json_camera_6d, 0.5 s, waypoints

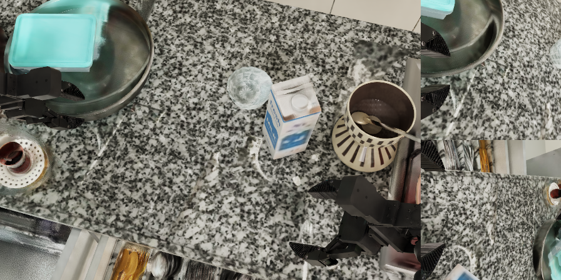R 162 143 953, -65 5 76, 38 -85 37, 97. L -276 -64 1095, 50 12 85, 3 99 -16, 39. Camera 1062, 0 -40 -91
{"right": {"position": [0.162, 0.143, 0.953], "rotation": [-0.662, -0.532, -0.528, 0.381, -0.845, 0.375], "gripper": 0.097}, "left": {"position": [-0.276, -0.064, 1.095], "rotation": [0.863, -0.104, -0.495, 0.030, 0.987, -0.156], "gripper": 0.039}}

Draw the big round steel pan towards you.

{"right": {"position": [0.161, 0.143, 0.953], "rotation": [-0.662, -0.528, -0.532, 0.376, -0.848, 0.374], "gripper": 0.097}, "left": {"position": [-0.282, -0.056, 1.141], "rotation": [0.868, -0.097, -0.488, 0.025, 0.988, -0.153], "gripper": 0.040}}
